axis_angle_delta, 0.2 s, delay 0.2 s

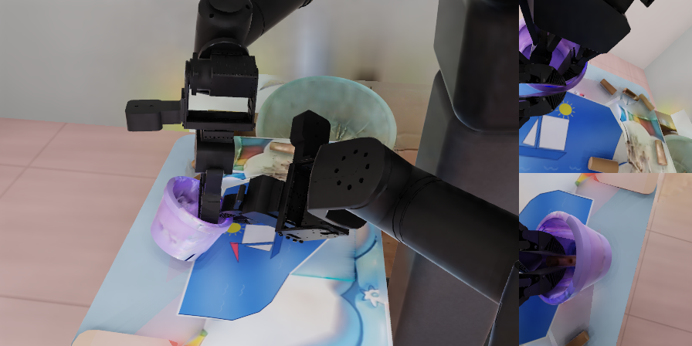R 356 20 60, 11 12 -99, 29 -96 -8, 19. L 321 8 62, 64 -49 -60, -76 -29 -58, 7. Camera 189 621 587, 11 -80 -58, -99 -14 0

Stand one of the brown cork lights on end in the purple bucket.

right position: -0.1 0.2 -0.1; rotation: 0.98 0.16 0.09 0.4; gripper: 3.2
left position: 0.0 0.0 0.0; rotation: 0.17 -0.92 0.36 0.1; gripper: 0.0
